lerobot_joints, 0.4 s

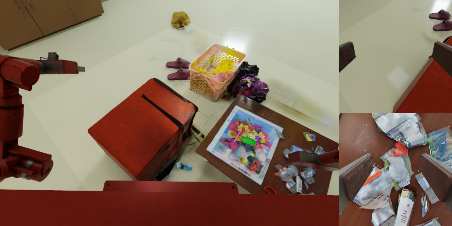R joints 129 -29 -149 -72 64 57 23, 385 -619 41, 21 -11 -97, -21 -98 7, 57. L joints -119 -82 107 -116 0 96 -20, 646 419 407, 75 2 -66, 3 -100 0, 94. Torso joints 229. Base. Camera 113 -5 841, 59 2 -81, 2 -100 -1
{"right_j1.pos": 128.9, "right_j2.pos": -28.6, "right_j3.pos": -149.5, "right_j4.pos": -71.9, "right_j5.pos": 63.6, "right_j6.pos": 57.3, "right_j7.pos": 23.4, "right_grip.pos": 60, "left_j1.pos": -119.5, "left_j2.pos": -82.4, "left_j3.pos": 107.0, "left_j4.pos": -115.6, "left_j5.pos": -0.2, "left_j6.pos": 95.6, "left_j7.pos": -19.6, "left_grip.pos": 100, "t1.pos": 229.3, "forward.pos": 0.0, "left.pos": 0.0, "turn_left.pos": 0.0}

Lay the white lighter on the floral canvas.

{"right_j1.pos": 126.6, "right_j2.pos": -22.9, "right_j3.pos": -153.4, "right_j4.pos": -77.4, "right_j5.pos": 67.5, "right_j6.pos": 54.2, "right_j7.pos": 36.1, "right_grip.pos": 60, "left_j1.pos": -119.5, "left_j2.pos": -82.4, "left_j3.pos": 107.0, "left_j4.pos": -115.6, "left_j5.pos": -0.2, "left_j6.pos": 95.6, "left_j7.pos": -19.6, "left_grip.pos": 100, "t1.pos": 229.3, "forward.pos": 0.0, "left.pos": 0.0, "turn_left.pos": 0.0}
